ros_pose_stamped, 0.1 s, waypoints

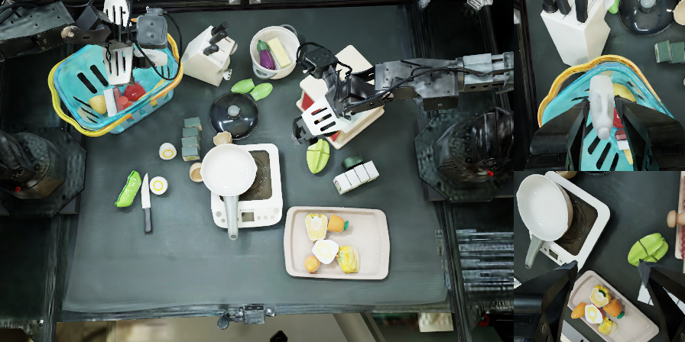R 23 -117 163, 0 42 -91, 49 -79 -37, 61. L 187 191 186, 25 -38 -89, -96 -2 -26, 25. Camera -257 -11 935, 26 0 -97, -3 -100 0
right_pose: {position: {x: 0.0228, y: -0.1173, z: 0.1632}, orientation: {x: -0.945, y: -0.247, z: -0.054, w: 0.210}}
right_gripper: {position: 0.0610}
left_pose: {position: {x: 0.1872, y: 0.1913, z: 0.1861}, orientation: {x: 0.675, y: -0.700, z: 0.230, w: 0.043}}
left_gripper: {position: 0.0247}

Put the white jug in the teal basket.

right_pose: {position: {x: 0.0168, y: -0.1284, z: 0.1360}, orientation: {x: -0.982, y: -0.133, z: -0.052, w: 0.120}}
right_gripper: {position: 0.0612}
left_pose: {position: {x: 0.2197, y: 0.2308, z: 0.1673}, orientation: {x: 0.704, y: -0.691, z: 0.165, w: -0.017}}
left_gripper: {position: 0.0000}
